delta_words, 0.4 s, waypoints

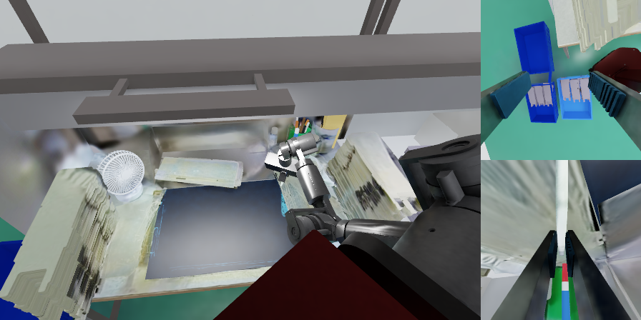R 195 720 645, 20 86 47, -92 0 40, 10. L -559 402 19, -16 96 25, 98 17 -3, 74. Base. Head -39 45. Camera 739, 0 71 71, 100 0 0

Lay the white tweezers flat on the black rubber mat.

R left 17 up 23 near 28 tipaway 0 close 10 L right 0 tipaway 0 B500500500 E500499
